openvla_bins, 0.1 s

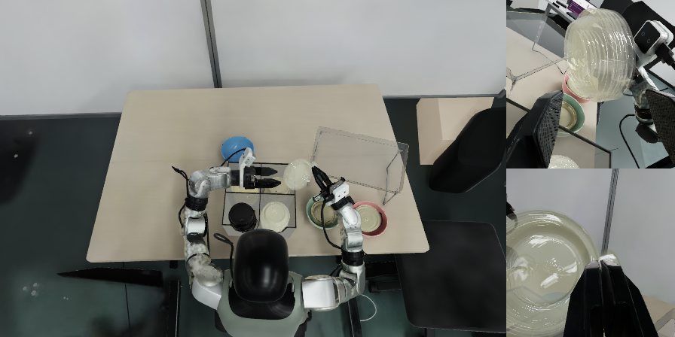R 183 5 918, -56 -82 12, 83 -54 17, 2. L 66 24 909, 100 -2 10, 9 46 -88, 63. Camera 1078, -1 -50 -86

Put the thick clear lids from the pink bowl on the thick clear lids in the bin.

128 128 128 128 128 128 0 133 127 127 133 122 127 195
